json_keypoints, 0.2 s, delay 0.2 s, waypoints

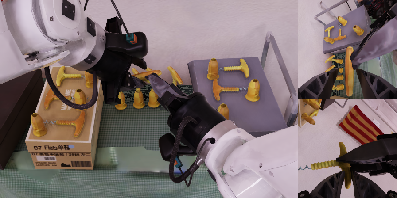R 504 14 306, 77 63 10, -44 41 80, 14. L 517 42 295, 44 -49 -75, -87 -2 -50, 37. Camera 14 5 728, 71 3 -70, 3 -100 -2
{"right": {"points": [411.7, -61.0, 293.3, 511.7, 7.4, 292.3, 496.7, 21.4, 319.3]}, "left": {"points": [463.5, 100.8, 385.1, 492.1, 41.7, 280.7, 541.1, 42.6, 309.0]}}

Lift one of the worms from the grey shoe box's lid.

{"right": {"points": [411.9, -60.9, 293.5, 508.7, 10.5, 298.2, 499.8, 18.8, 314.1]}, "left": {"points": [463.5, 100.6, 384.7, 508.2, 42.0, 289.5, 525.5, 42.3, 299.5]}}
